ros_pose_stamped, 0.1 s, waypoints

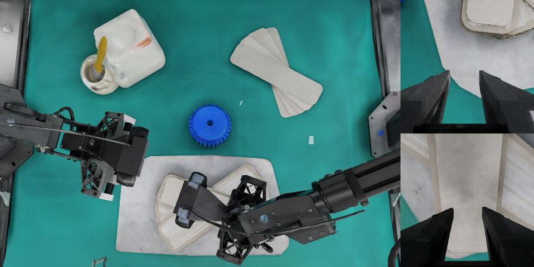R -173 -70 81, 3 2 -100, 94 -33 2, 25. L -75 131 122, -12 -45 -88, -97 24 1, 25. Camera -153 3 811, 20 0 -98, 1 -100 0
right_pose: {position: {x: -0.1734, y: -0.0705, z: 0.0808}, orientation: {x: -0.814, y: -0.580, z: -0.019, w: 0.001}}
right_gripper: {position: 0.0253}
left_pose: {position: {x: -0.0752, y: 0.1315, z: 0.1223}, orientation: {x: 0.601, y: -0.762, z: 0.144, w: 0.192}}
left_gripper: {position: 0.0252}

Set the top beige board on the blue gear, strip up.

right_pose: {position: {x: -0.1880, y: -0.1148, z: 0.0878}, orientation: {x: -0.815, y: -0.577, z: -0.040, w: 0.019}}
right_gripper: {position: 0.0238}
left_pose: {position: {x: -0.0869, y: 0.1336, z: 0.1054}, orientation: {x: 0.590, y: -0.788, z: 0.105, w: 0.144}}
left_gripper: {position: 0.0245}
